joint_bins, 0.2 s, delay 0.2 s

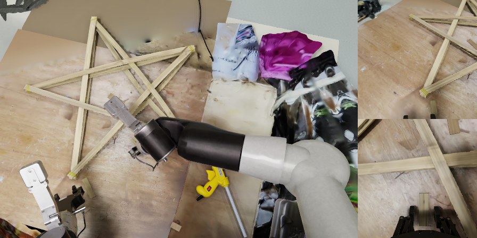R joints 60 16 -82 -73 108 47 -49, 483 13 15, 31 16 -94, 46 -89 0, 35. L joints 9 14 11 -128 -67 61 68, 381 224 100, 61 10 -79, 17 -99 1, 40. Camera 169 -12 987, 35 -10 -93, -28 -96 0

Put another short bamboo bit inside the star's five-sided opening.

128 128 128 129 127 128 129 95 128 128 128 128 128 128 128 146
